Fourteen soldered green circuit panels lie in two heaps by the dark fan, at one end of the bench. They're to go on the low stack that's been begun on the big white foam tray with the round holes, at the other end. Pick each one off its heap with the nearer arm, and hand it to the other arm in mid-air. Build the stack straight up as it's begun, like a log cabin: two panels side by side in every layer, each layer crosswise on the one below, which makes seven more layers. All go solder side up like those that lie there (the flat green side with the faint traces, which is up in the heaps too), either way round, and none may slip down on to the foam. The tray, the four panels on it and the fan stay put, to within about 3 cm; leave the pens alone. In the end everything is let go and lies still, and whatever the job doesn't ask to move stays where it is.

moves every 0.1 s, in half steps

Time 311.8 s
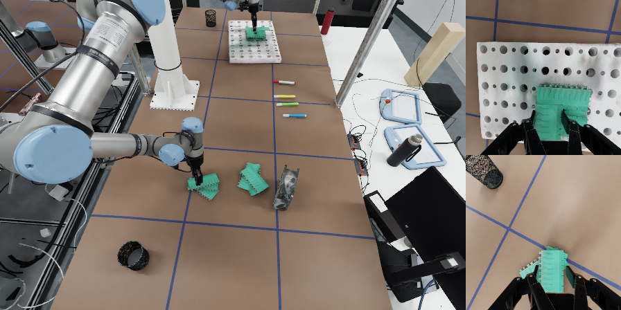C555 R458739386495598482465515592065 L541723692510599493496507600060

R488518498 L473510497
R490518497 L477512497
R492516497 L481514496
R494516497 L483516496502502500490
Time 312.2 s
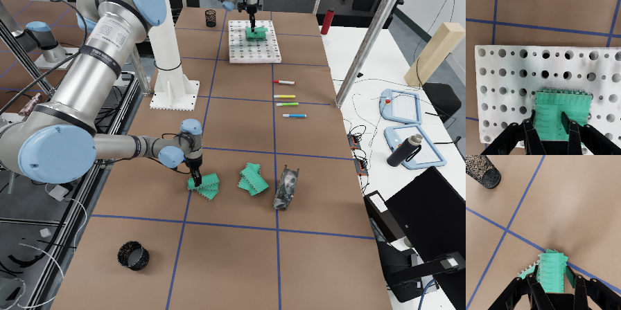C555 R457741386495598482465515592065 L538725692510599493496507600060

R496516497 L485516496
R498516498 L486514498
R498514498 L488512498
R498514500 L490512497
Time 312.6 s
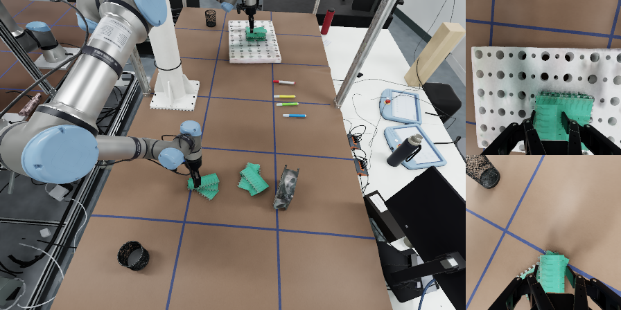C555 R456742385495598482465515592065 L537727692510599494497507600060

R498512500500498498500 L490510497
R498512500 L492510497
R500510500 L492510499
R500510500 L492510499
